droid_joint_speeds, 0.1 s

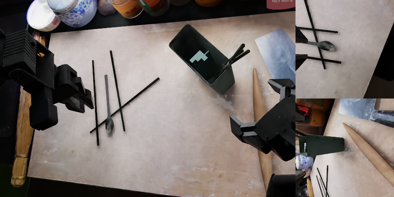R joints 39 -15 1 -148 -162 -47 -47, 281 -156 174, 54 54 -64, -71 70 -1, 81. L joints -35 60 -63 -103 -25 -29 -77, 293 241 109, -22 -9 -97, -39 92 0, 20. Camera 144 -195 735, 23 39 -89, 9 -92 -37

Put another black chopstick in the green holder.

[0.00, 0.00, 0.00, 0.00, 0.00, 0.00, 0.00, 0.23, 0.04, 0.04, -0.04, -0.01, -0.25, -0.13, 0.15, 0.81]
